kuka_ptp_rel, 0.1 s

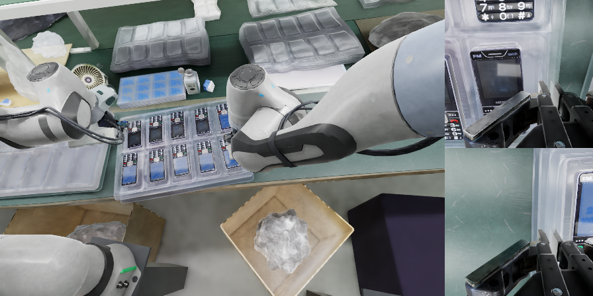R joints 32 29 15 -116 -19 148 42, 429 58 48, 9 3 -100, -31 95 0, 10. L joints 9 3 6 -157 -2 166 -1, 404 506 48, 8 3 -100, -31 95 0, 10. Camera 74 13 705, 45 16 -88, 17 -98 -9

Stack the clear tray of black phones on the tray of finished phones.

R: PTP_REL {A1 0.07, A2 0.27, A3 -0.12, A4 -0.04, A5 -0.16, A6 0.30, A7 0.12}
R: GRIP(0.4)
L: PTP_REL {A1 0.01, A2 0.48, A3 -0.02, A4 0.04, A5 -0.26, A6 0.42, A7 0.23}
L: GRIP(0.1)
